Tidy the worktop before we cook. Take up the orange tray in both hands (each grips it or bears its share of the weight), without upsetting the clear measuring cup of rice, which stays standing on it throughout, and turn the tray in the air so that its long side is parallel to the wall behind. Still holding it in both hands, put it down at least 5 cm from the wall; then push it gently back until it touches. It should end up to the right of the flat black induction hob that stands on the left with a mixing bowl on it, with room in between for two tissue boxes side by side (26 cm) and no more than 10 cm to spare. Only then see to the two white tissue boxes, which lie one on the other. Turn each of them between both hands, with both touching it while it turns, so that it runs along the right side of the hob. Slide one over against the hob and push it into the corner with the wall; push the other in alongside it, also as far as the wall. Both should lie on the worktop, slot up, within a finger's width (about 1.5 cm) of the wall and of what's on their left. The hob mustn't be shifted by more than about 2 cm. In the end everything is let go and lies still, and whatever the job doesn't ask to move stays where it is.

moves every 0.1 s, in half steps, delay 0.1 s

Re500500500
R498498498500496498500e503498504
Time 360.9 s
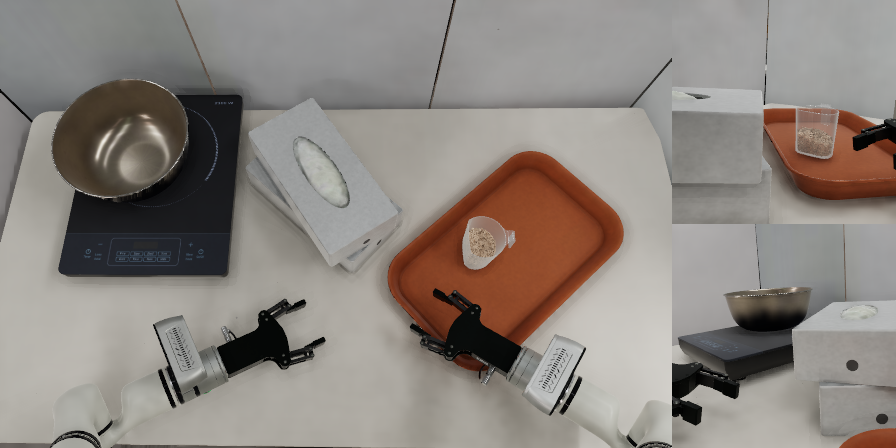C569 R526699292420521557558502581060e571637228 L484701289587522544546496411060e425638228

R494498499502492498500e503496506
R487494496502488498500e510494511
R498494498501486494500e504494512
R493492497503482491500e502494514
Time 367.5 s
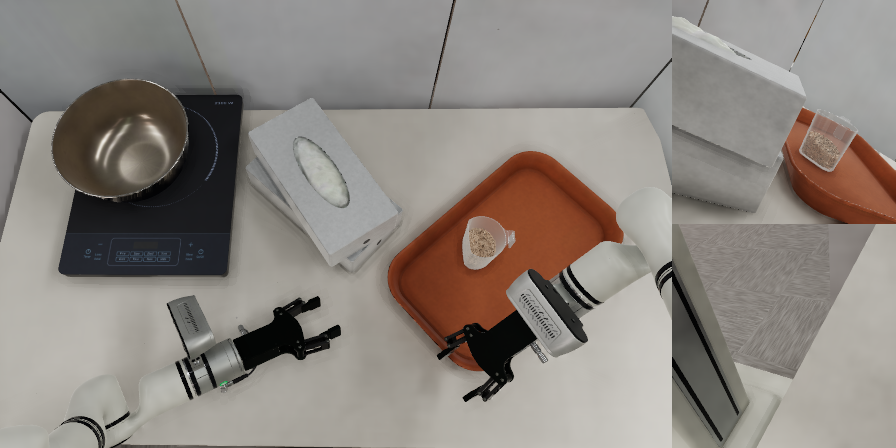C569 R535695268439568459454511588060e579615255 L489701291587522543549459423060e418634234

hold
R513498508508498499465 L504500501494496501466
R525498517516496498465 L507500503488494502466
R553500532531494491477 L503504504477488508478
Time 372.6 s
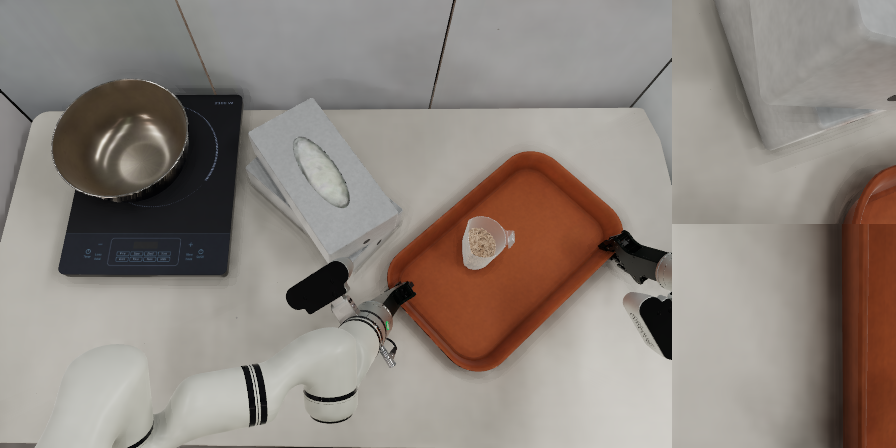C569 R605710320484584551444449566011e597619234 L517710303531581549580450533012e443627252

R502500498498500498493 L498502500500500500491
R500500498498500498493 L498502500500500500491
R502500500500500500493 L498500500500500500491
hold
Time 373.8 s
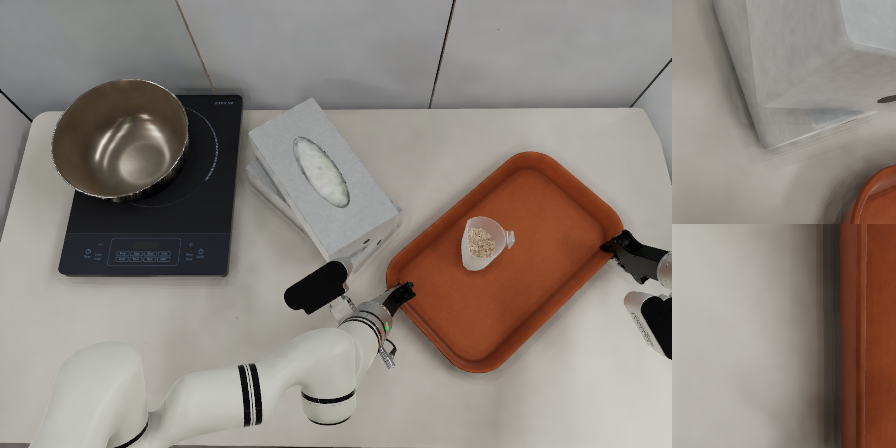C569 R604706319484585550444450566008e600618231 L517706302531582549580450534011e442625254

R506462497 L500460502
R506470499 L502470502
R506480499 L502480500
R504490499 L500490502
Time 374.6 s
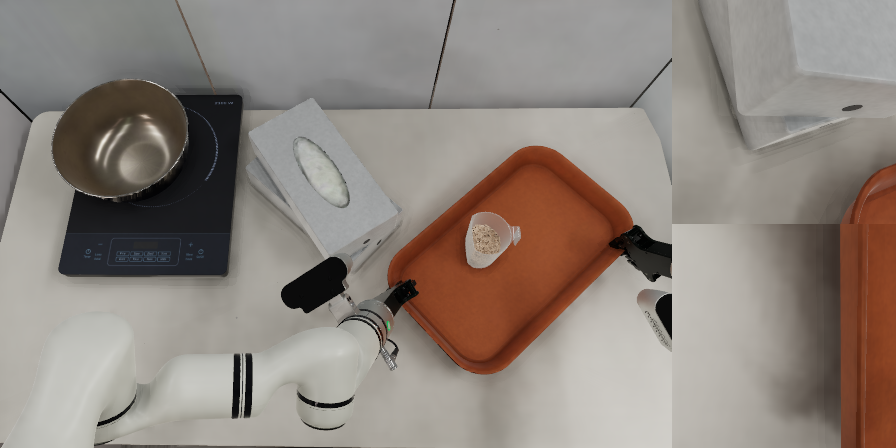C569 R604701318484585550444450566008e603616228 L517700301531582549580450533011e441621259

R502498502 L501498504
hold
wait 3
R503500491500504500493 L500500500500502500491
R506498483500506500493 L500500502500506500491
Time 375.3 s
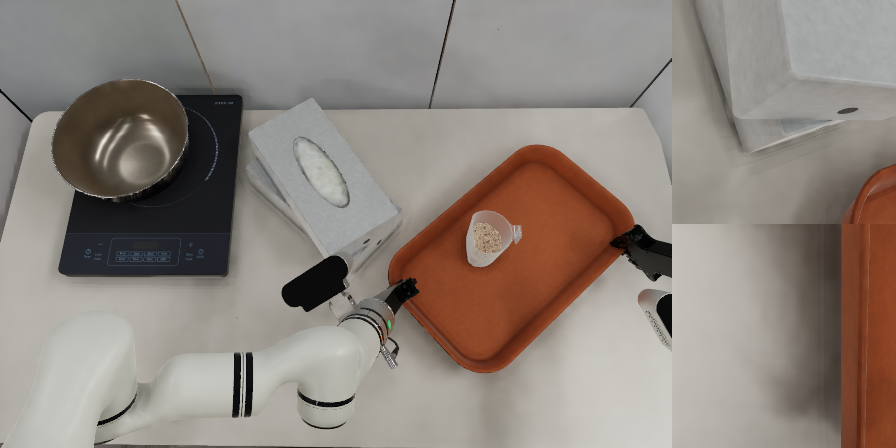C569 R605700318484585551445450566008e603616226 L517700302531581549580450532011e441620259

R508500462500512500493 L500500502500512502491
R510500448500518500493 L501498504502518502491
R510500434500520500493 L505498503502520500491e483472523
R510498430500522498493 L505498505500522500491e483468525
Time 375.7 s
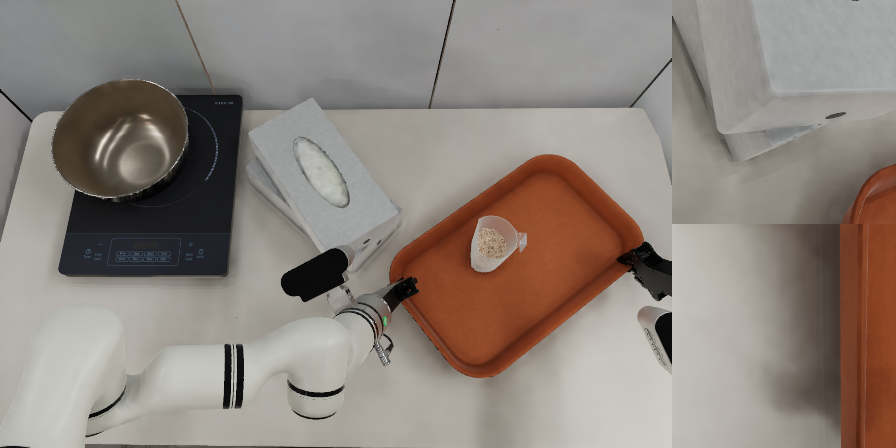C569 R606700310490585552452450572008e605617216 L518700303535581547583450524011e439618261

R506500448500516500493 L503496506500516500491
R505500451500516500493 L505498505502516500491
R505500437500522500493 L507500507502522500491
R502502447500516500493 L505500505500516500491
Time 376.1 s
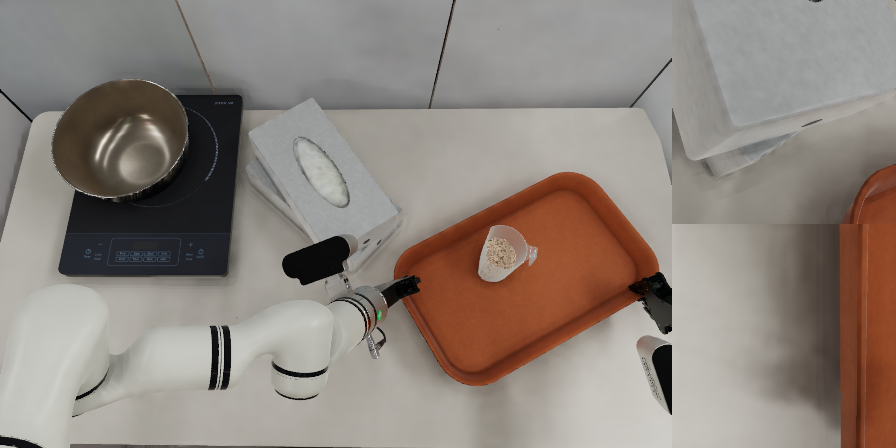C569 R608699298498585553463450578008e605617203 L519699304542580542586450511011e436614264

R500502447500516500493 L507500505500516500491
R500502435500522500493 L511500508502520500491
R500504447498518500493 L507500505502514500491
R496506448498518500493 L509500507502516500491
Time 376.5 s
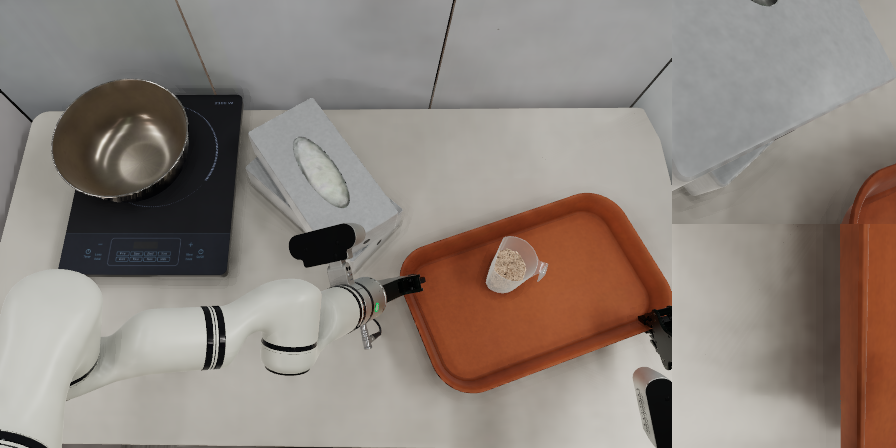C569 R608699285506585553475450583008e599620189 L522699304547580537586450498011e436609267

R496504436500522500493 L515502508502522500491
R497506450500518500493 L513500506502514500491e505496503
R497506450500518500493 L515500506502514500491e508498501
R492506436500522500493 L519508503500520500491
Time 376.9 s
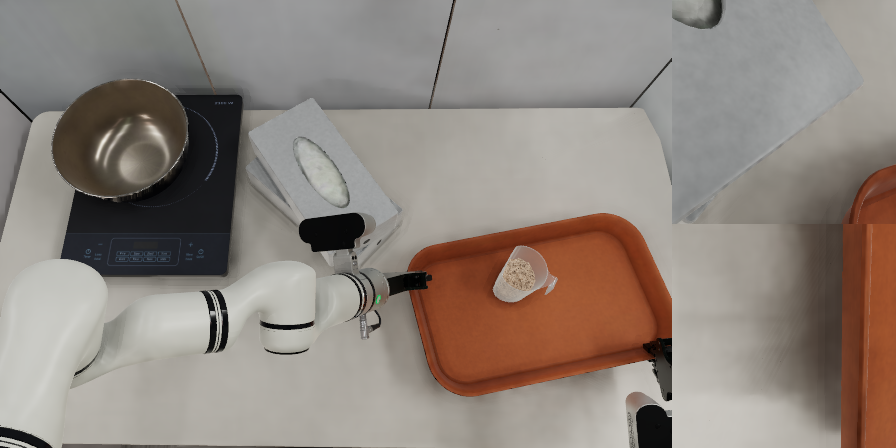C569 R608700276512584552485450585008e592621181 L524699306552579532586450487011e438607268

R495506450498518502493 L514502502500514500491
R494508460498516502493 L515502506500510500491e512502498
R495510456500518500493 L517508506502516500491e513514494
R495510466498512500493 L512512496496506499491
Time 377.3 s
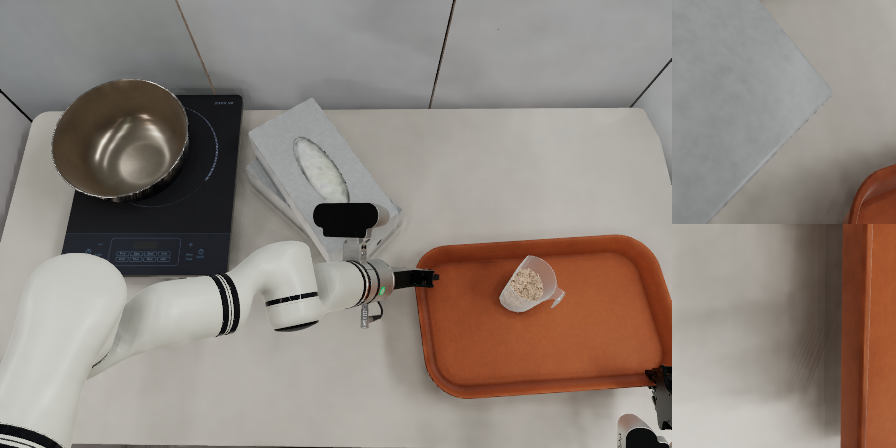C569 R607701266518585550496450586008e584623173 L528700307555579527583451474011e441605269

R497516478498508500493 L508514497496502499491
R497520480500508500493 L508520501500506498491
R498516484 L506516499e502528484
R501516494 L501518496
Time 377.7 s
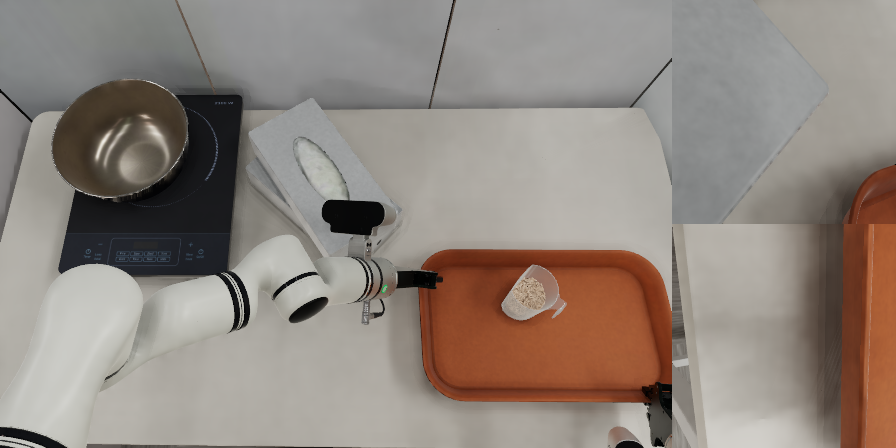C569 R606704261521585549501450587008e577624170 L530703307556579523582450471011e444608267

R500520500 L498522498
R500520500 L498522498
R500510500 L498512500
R500508500 L498510500
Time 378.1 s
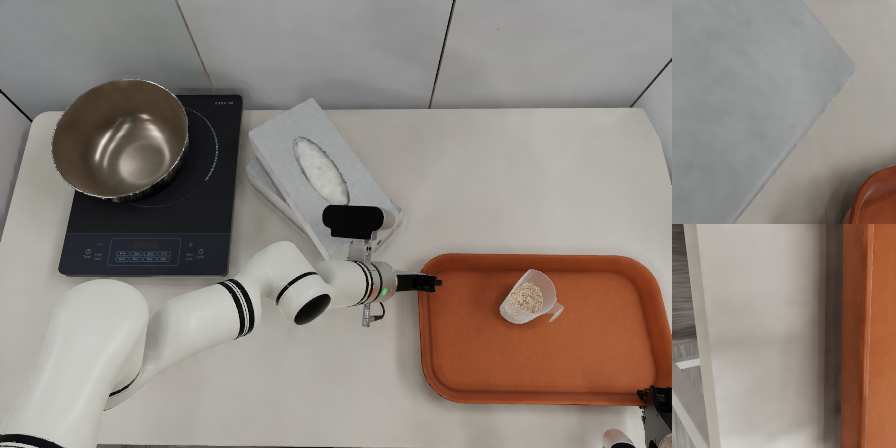C569 R606707261521585548502450587008e576625171 L530707307557579523582450471011e445613264

R500512502 L498512502
R500514500 L498516500
R500512500 L498514498
R498512498 L498512498
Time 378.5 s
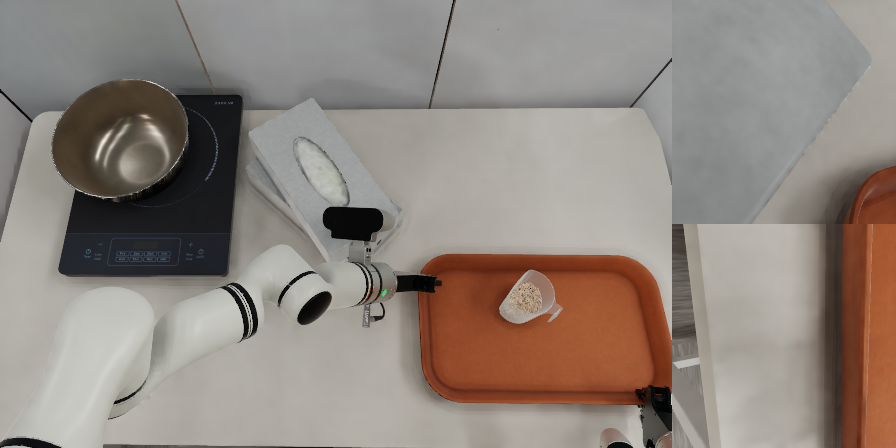C569 R606709261522584549501450586008e575626171 L530709307557579523582450471011e446614263

R498512498 L498512500
R497508496 L496508499
R495506495 L496506499
R495506495 L496504501
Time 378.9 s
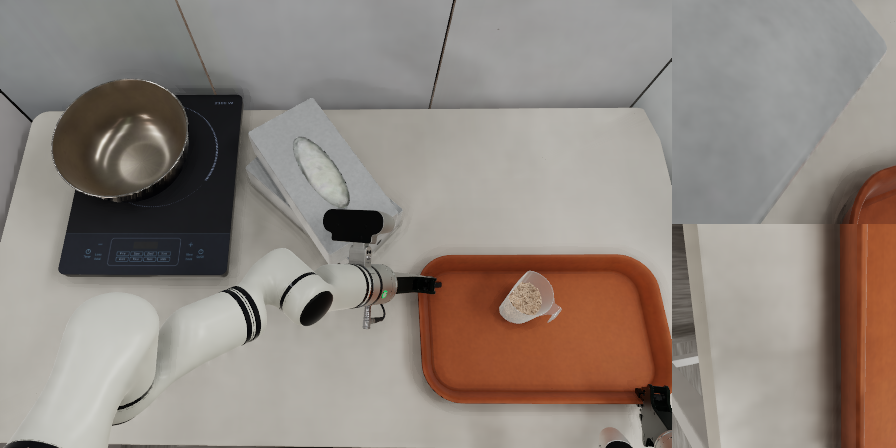C569 R607710262522584549501449586008e575626172 L530710307557579523582450472011e447615262

R495506495 L496504501
R495506495 L496504499
R495506495 L496504499
R495504495 L496502499
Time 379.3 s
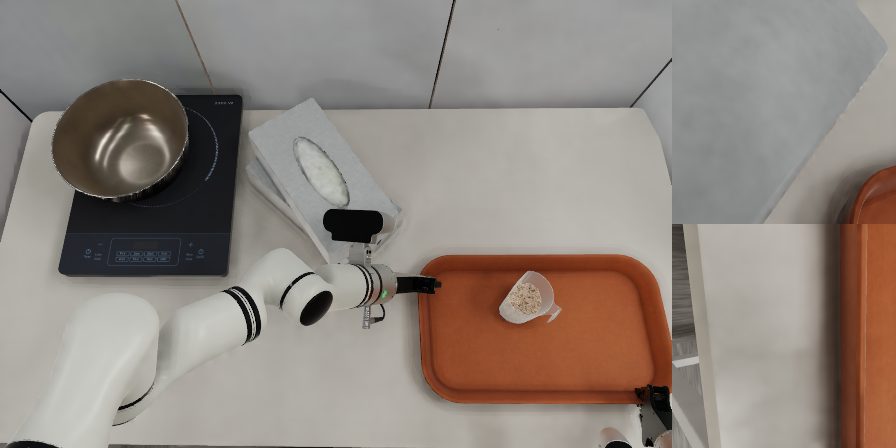C569 R607710262522584549501449586008e575626172 L530710307557579523582450471011e447616262

R495504497 L496502499
R497504496 L498502500
L498502500
hold
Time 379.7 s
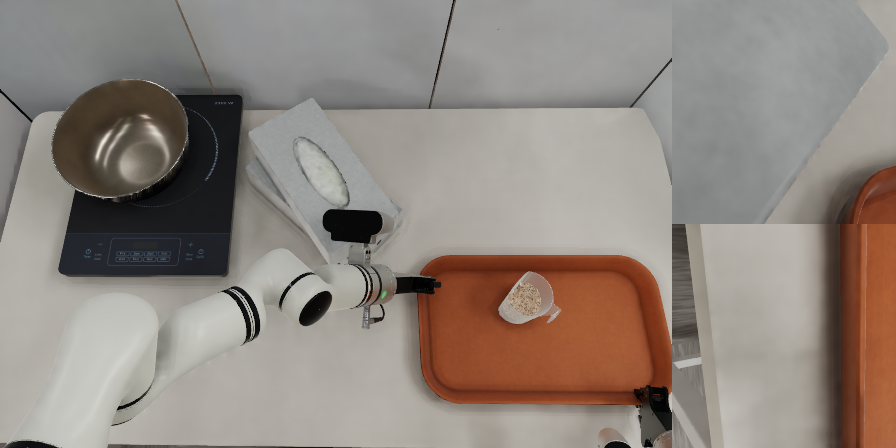C569 R607710261522584549502450586008e575626172 L530710307557579523581450471011e446616262

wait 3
R498500498500500500540 L498502500500500500515
R498500498500500500540 L498502500500500500515
R500492500502500500540 L496498499500500500512
R500488498502500500524 L504488497
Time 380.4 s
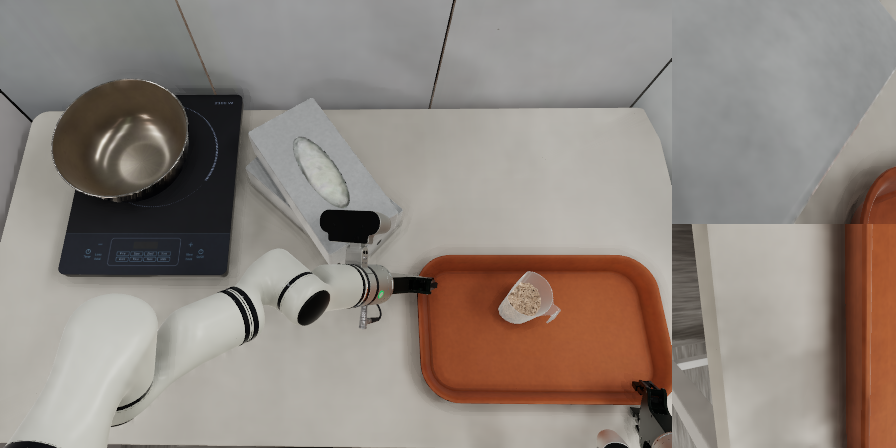C569 R606710262522584549502449586048e574626171 L528711306556580523582450472025e445615262

R495484482498504500512 L498480498
R492476477498506502500 L491474497502502500500
R485466480501518510500 L475464496509506505500
R478464475502530514500 L465456495514512510500
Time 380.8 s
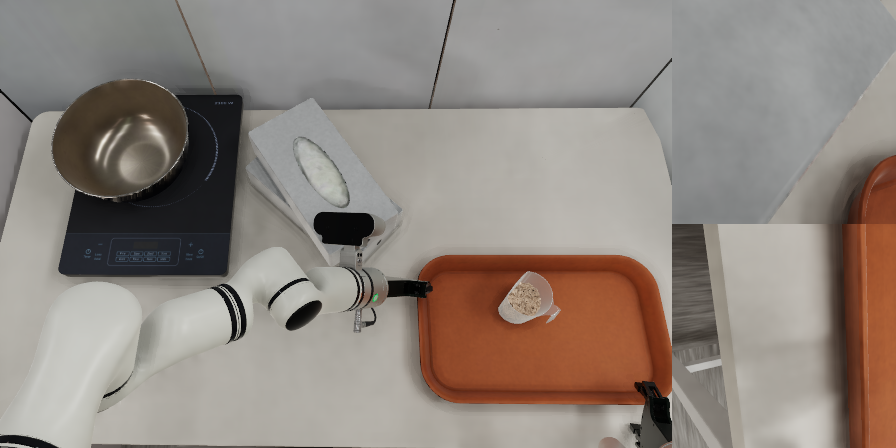C569 R604707256521586546507451587059e572625169 L525709304555581523583451473025e441612265

R468470473501542520500 L445454496521524519500e442468517
R463476471502550526500 L430456492522524525500e434476506
R456482478502552528500 L417464484523524529500
R455488483502554528500e469510509 L415462485527528530500
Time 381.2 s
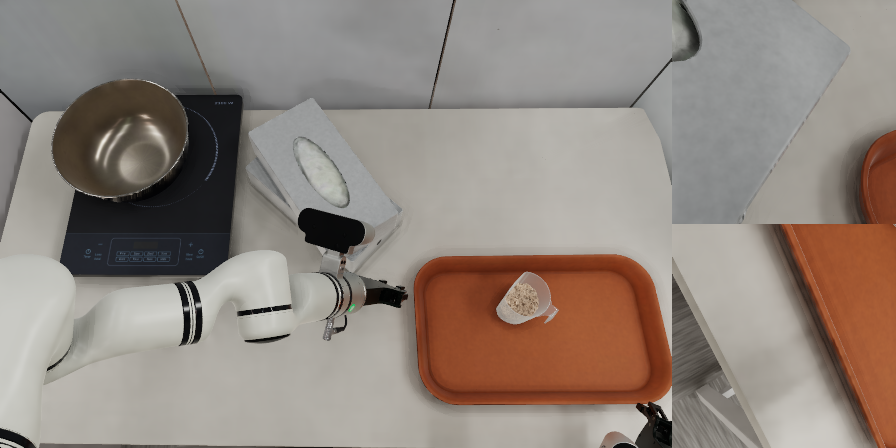C569 R597703249520590538543457579059e562627168 L513701301545585526584469456025e431604268

R450494491502554526500e475512512 L414460491527528532500
R452498493500550524500 L415460499525528533500
R448500504502550526500 L418456508525528531500e462472500
R447502510502552526500 L420456516525528531500e461480494
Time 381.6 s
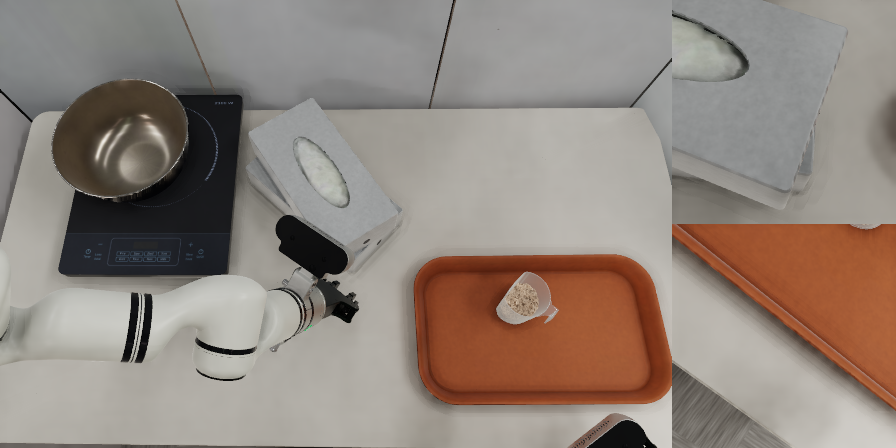C569 R586703245514594530578471555059e555630171 L494694299530589535577499436025e422596270

R450508518502554528500e503514522 L416464517523526531500
R457512525502552526500e521512519 L418462522525526531500
R468516527501544522500 L433464522522524527500
R472516530503540520500 L444468519520522523500e466496487
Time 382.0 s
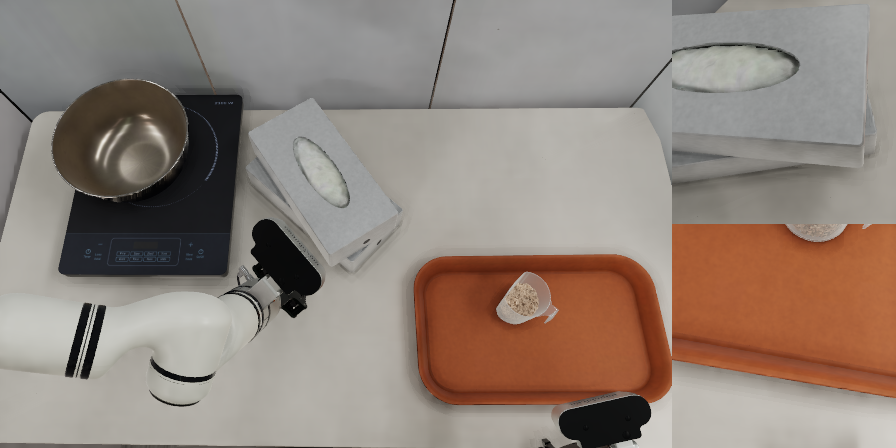C569 R575706246505597525598490518059e553633177 L475687303516588546561528425025e415590269

R478512528502530514500e520508515 L464476514513516516500e467514483
R487506524503516508500e526504508 L472490502505508509500
R504498516502506502500 L493494497503506504500
R508496511 L504496497
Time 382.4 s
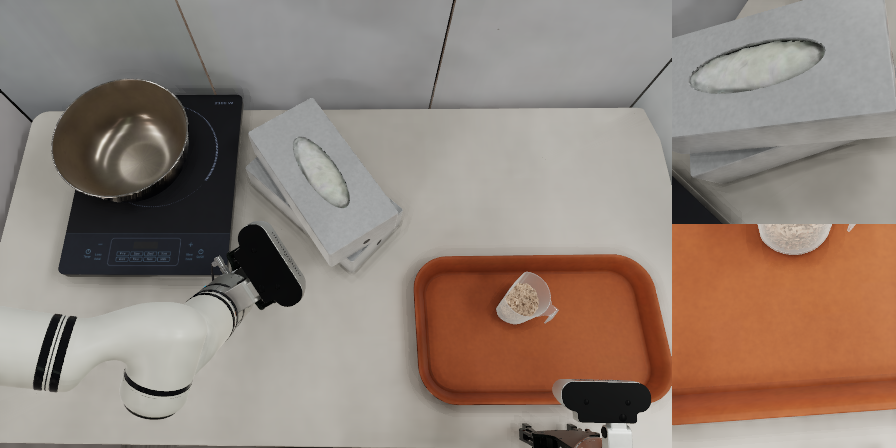C569 R570709249500597524600501499059e556635180 L467683306510585552549541423025e411590267

R507496509 L510498497
R505496509 L509498495
R505494509 L509498495
R505494509 L511498494
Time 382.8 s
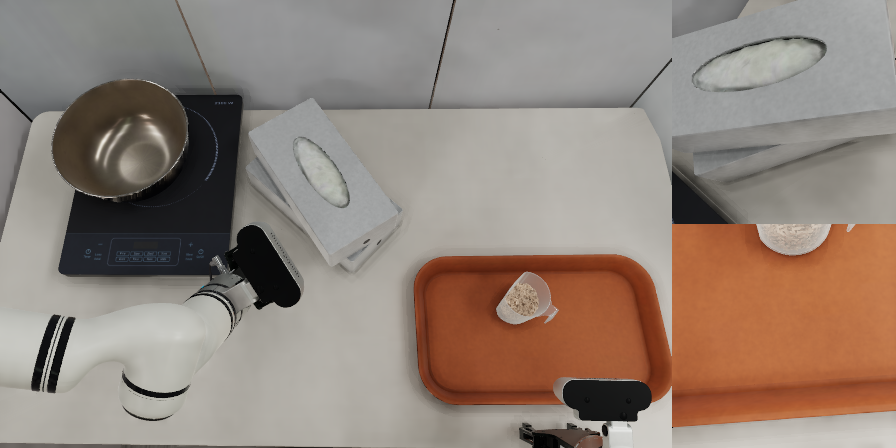C569 R570709250500597523600501499059e557635180 L466683306510585552549542423025e411590267

R505496507 L508498497
R505498505 L506498497
R502498502 L504498499
hold
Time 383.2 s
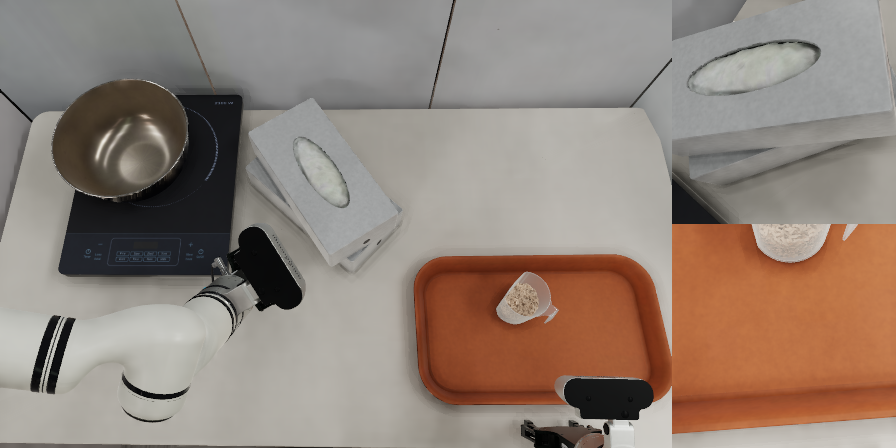C569 R571709251500597524600500499059e557635180 L467683306511585552548541423025e411590267

hold
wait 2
R499502508
R496504515
R494506525e532504513
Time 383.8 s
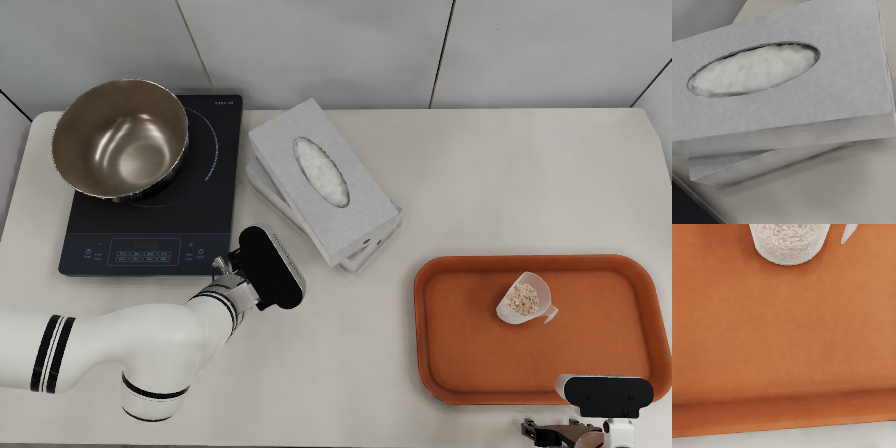C569 R571709252501597525600500498059e558636181 L468683306511585552548541423025e411590267

R491508532e543506520
R502504542
R503502548502498500500
R501500563504500499500e543508546
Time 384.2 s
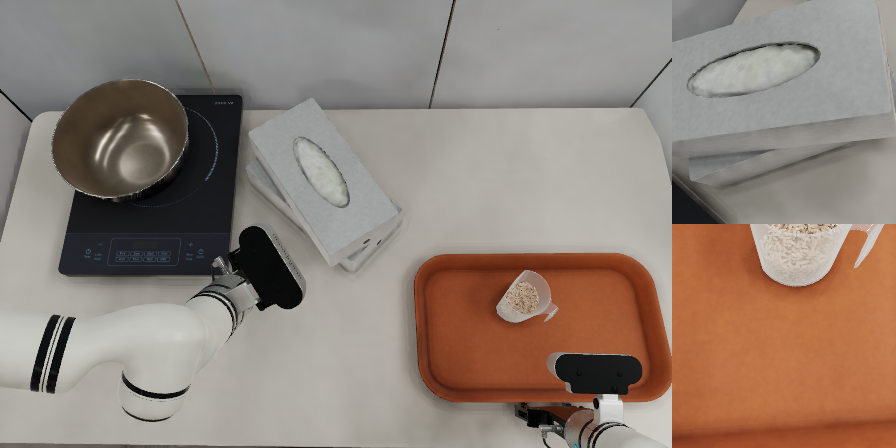C569 R570710259500597524600500498059e564637187 L468683306511585552548541423025e411590267

R499498571504500499500e553506555
R504496578506496497500
R504496578506496499500
R500498551e536496539
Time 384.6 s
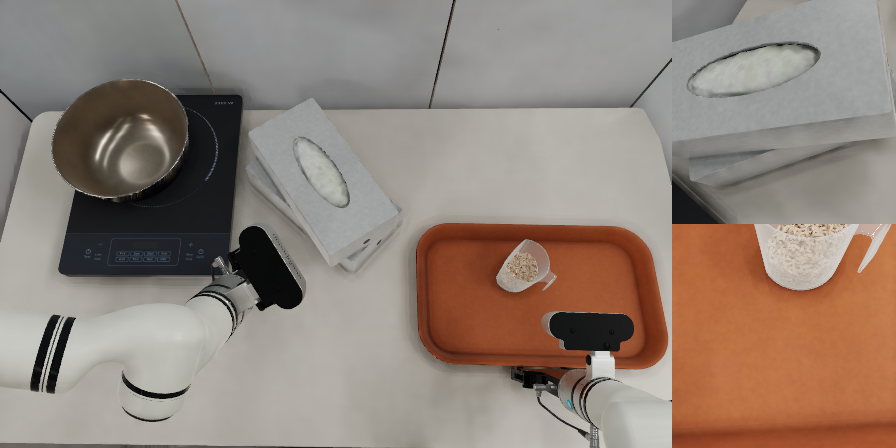C569 R570711274501596527600500498059e572639199 L468683306511585552548541423025e411590267

R500498551e542492540
R507500562504498497500
R504494552506498497500
R500496551504500499500e531488542
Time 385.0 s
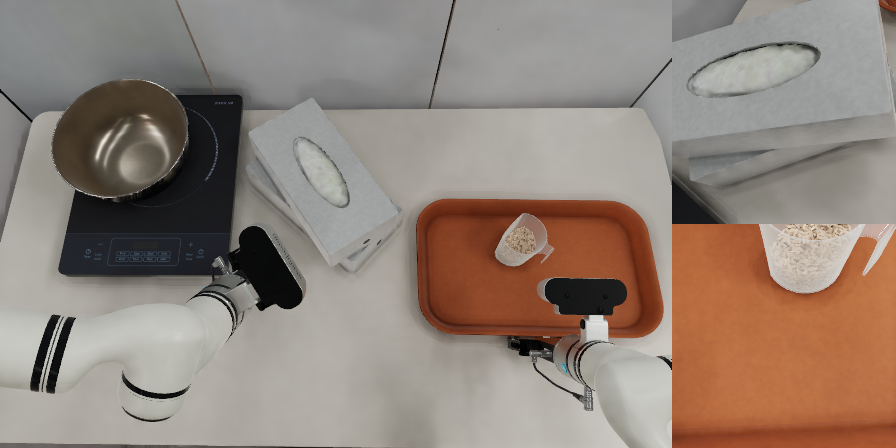C569 R570711283501596529600500498059e577638208 L468683306511585552548541423025e411590267

R503500562e535482557
R506492554506498499500
R502492552506498499500
R501500561
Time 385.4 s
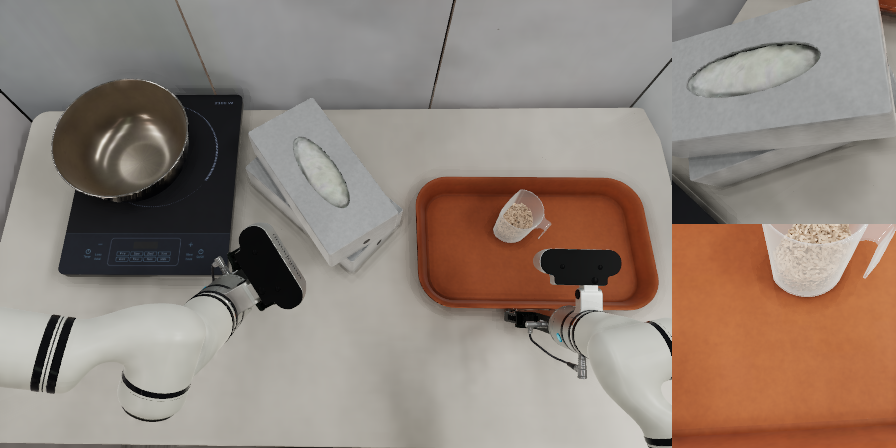C569 R571711293501595530600500498059e581636216 L468683306511585552548541423025e411590267

R500494553e514484542
R498494553506498501500e514484540
R505500562
R502494552
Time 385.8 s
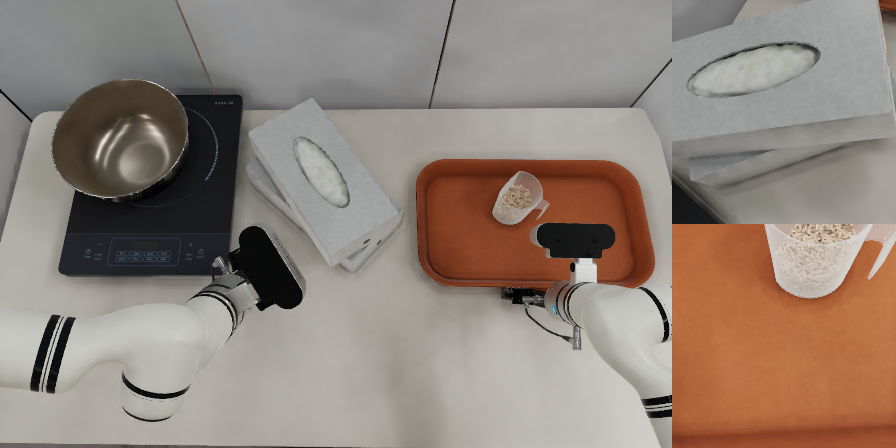C569 R571711303500595532600500498059e582634225 L468683306511585552548541423025e411590267

R496494553506498499500
R501500563
R498494551
R496492553506498499500
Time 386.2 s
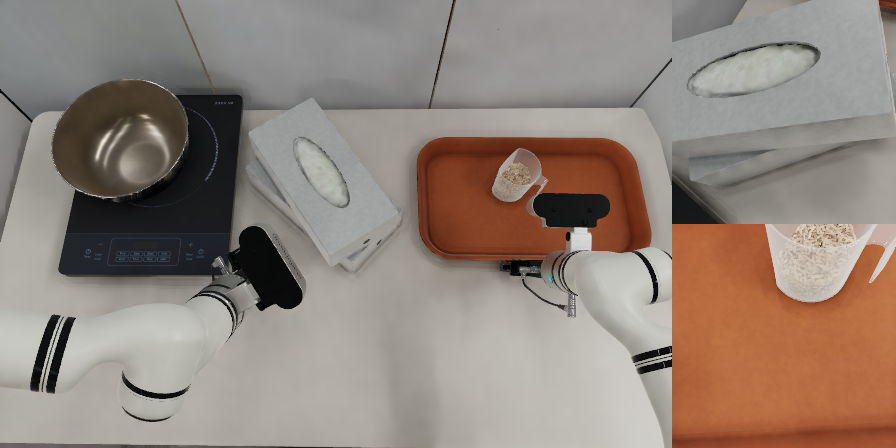C569 R571711314501594534600500498059e580631235 L468683306511585552548541423025e411590267

R501500559
R498494553
R497492547504500501500
R500496542
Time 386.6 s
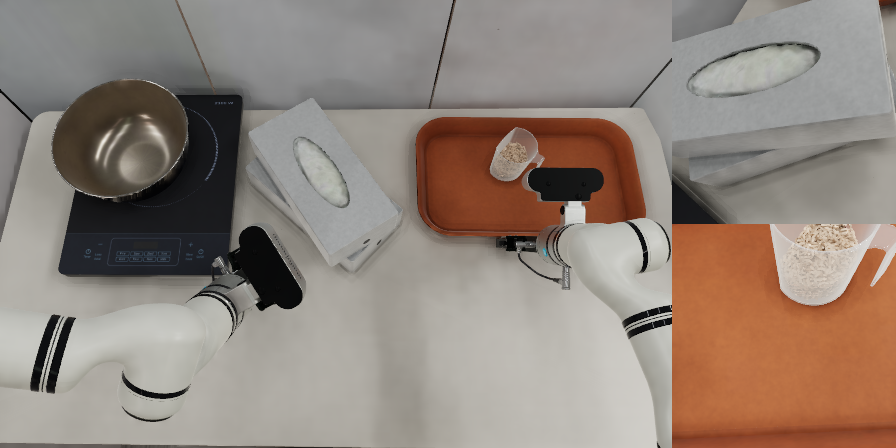C569 R571711324501594535600500498059e578627243 L468683306511585552548541423025e411590267

R500494542
R496494529
R497494523504498499500
R499496522
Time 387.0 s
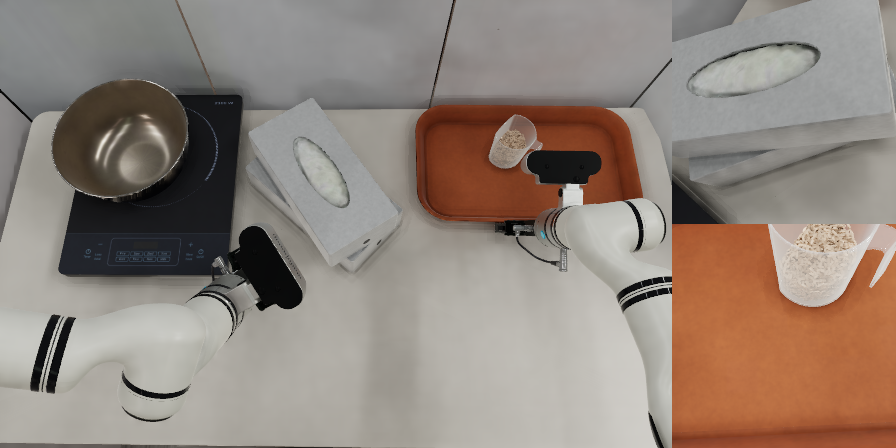C569 R571711330501593536600500498059e576624248 L468683306511585552548541423025e411590267

R499496522
R498496516
R498496514
R498496516
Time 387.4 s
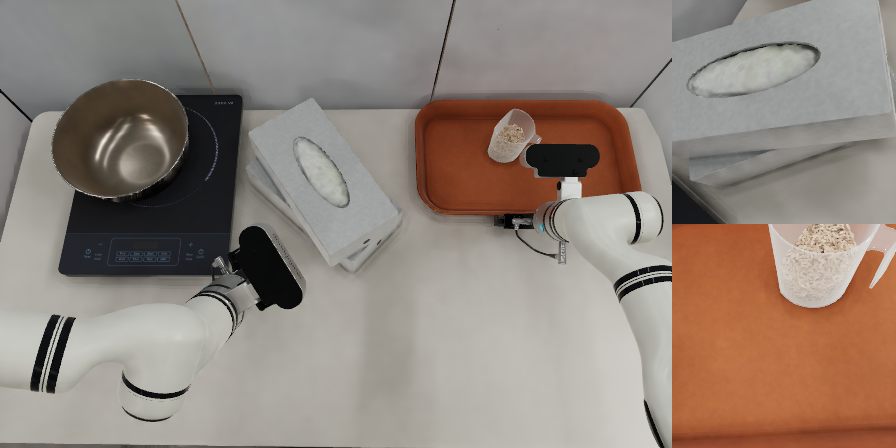C569 R571711333501593537600500498059e574622251 L468683306511585552548541423025e411590267

R499496518
R498496514
R498494514
R496494517
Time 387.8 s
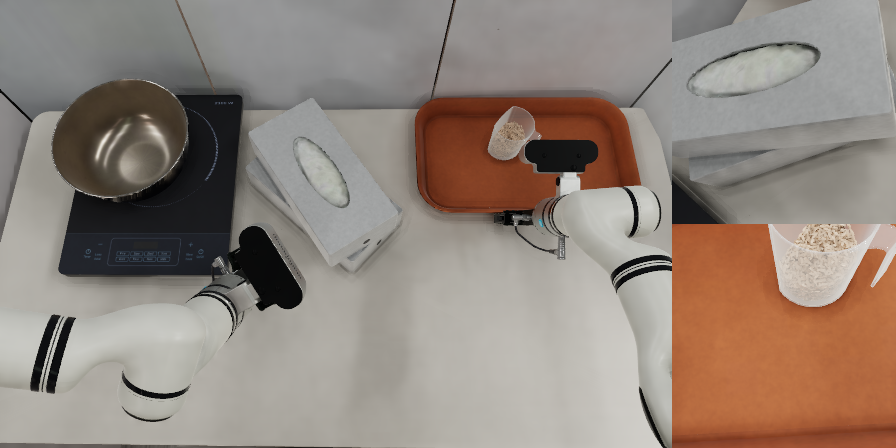C569 R572711334501593536600500498059e573620253 L468683306511585552548541423025e411590267

R496492515
R496490513
R496490513
R496492513
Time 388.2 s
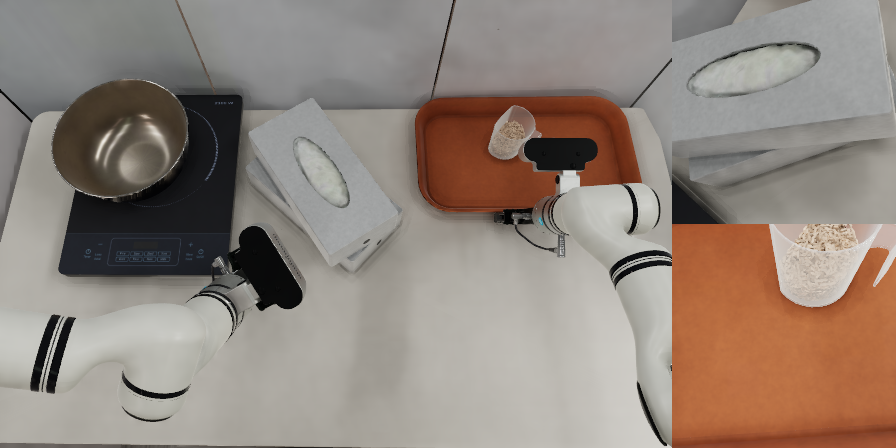C569 R572711335501593536600499498059e572619254 L468683306511585552548541423025e411590267

R496492513
R496492511
R497496509
hold
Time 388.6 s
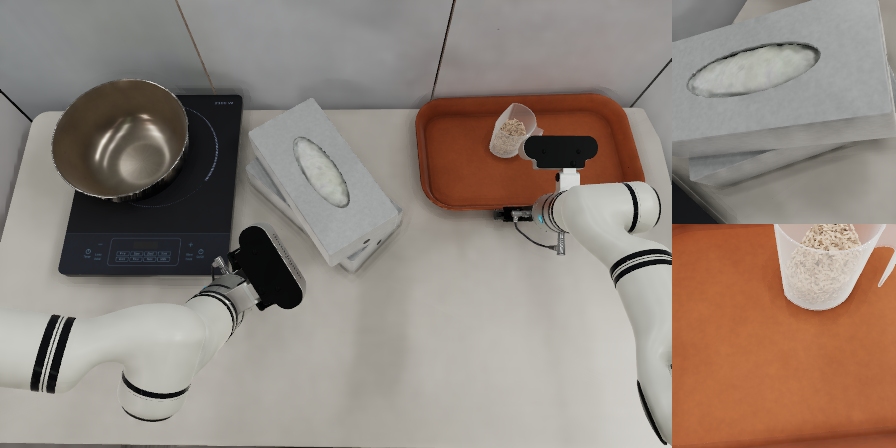C569 R571711336501593537600500498059e572619255 L468683306511585552548541423025e411590267

hold
hold
hold
R501498494500500500460 L502500500500500500476
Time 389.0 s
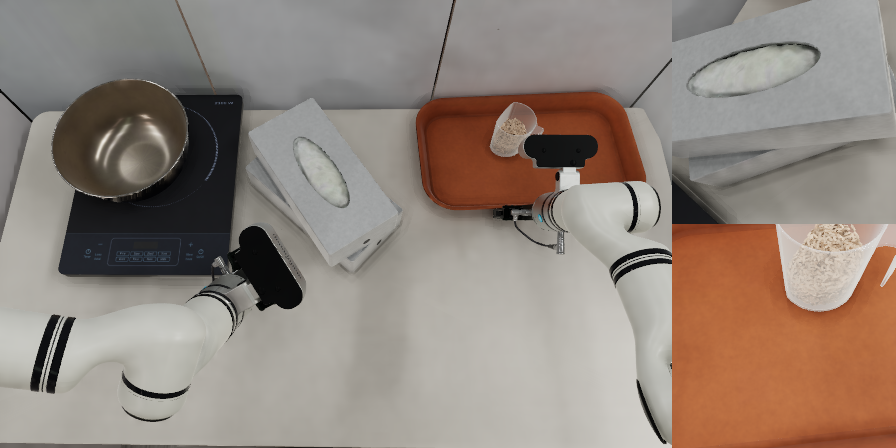C569 R571710336501593537600500498059e572619254 L468683306511585552548541423025e411590267

R500496486500500500460 L502502502500500500476
R502494473502496498460 L503502504500500500487e493522491
R502498461501492496472 L505502503e490526489
R493500456507480495486 L500508500
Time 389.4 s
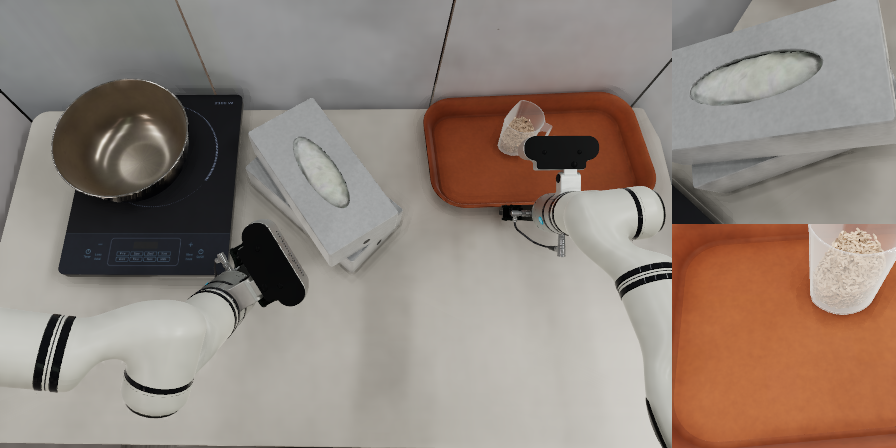C569 R570707335500591540600500501007e575623249 L468682307512584552548542423000e410592267

R484498460513468492500 L503506504
R480504461517460489500 L505506505
R475502469521454489500 L509506507e501516496
R472500472521452491500 L509504509e501518496
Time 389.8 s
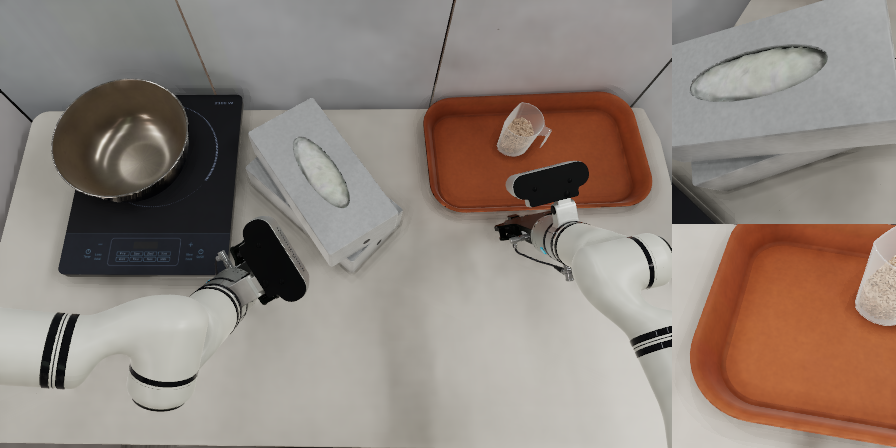C569 R565704331493585552596491528000e582629236 L469683308511585552548541423000e410593266

R476498473523454489500 L505508507
R475496480522454487500 L507508509
R471496482520452485500 L512508510
R467488493518452483500 L512506512
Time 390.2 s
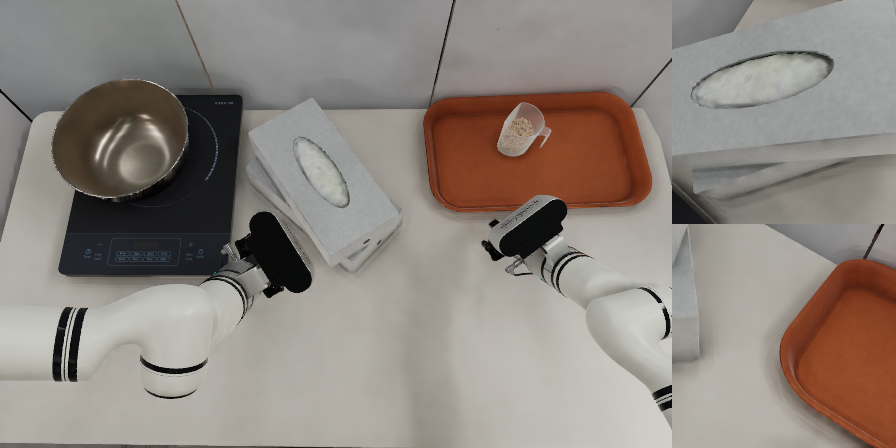C569 R556702328478575562577474558000e588630227 L470684311511585552548541423000e411596266

R463488497517454479500 L512504512
R458484504517454477500e515482520 L512504510
R454486503517452475500 L512506510e506512499
R452484505517452475500 L512506510e506514499
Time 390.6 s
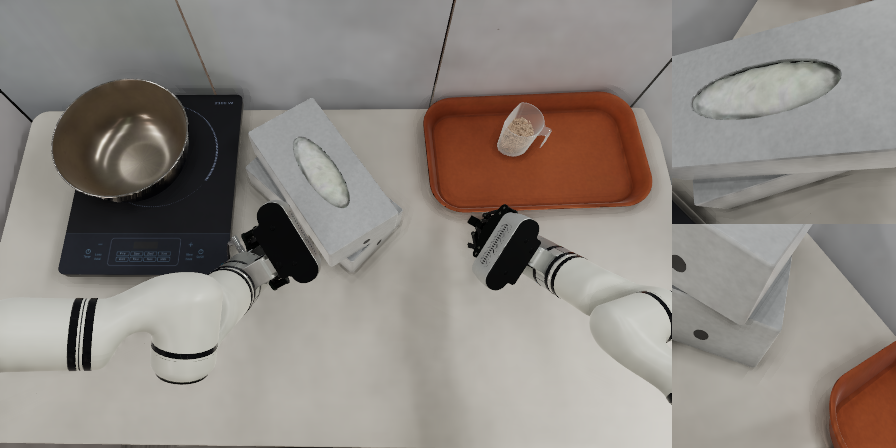C569 R546697329466570563546454576000e593625229 L472685314511585552548541423000e413596267

R455486507517452475500 L509508509
R453482511515452476500 L509508507
R451484513512452474500 L509504509
R447480522506452473500 L509504507
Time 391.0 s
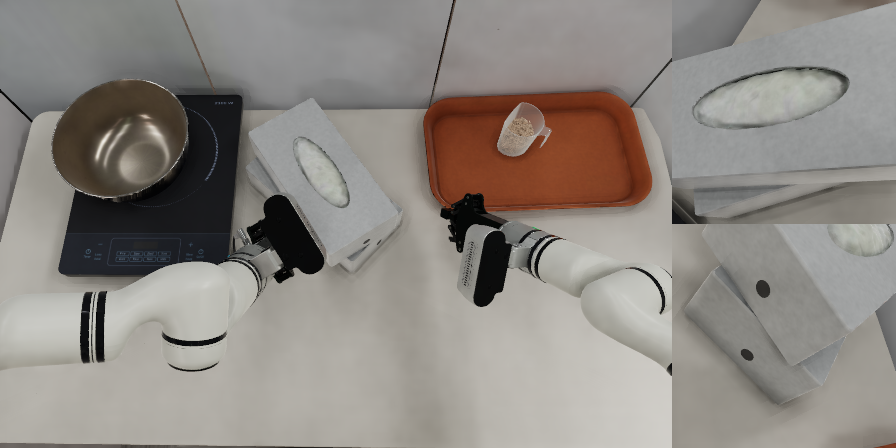C569 R534692331456569558506438578000e593618240 L473686316511585552548541423000e415598267

R443482527498454470500 L509504507
R443480535494458471500 L507504503
R442484531488462472500 L507502503
R452490519489474481500 L507502503
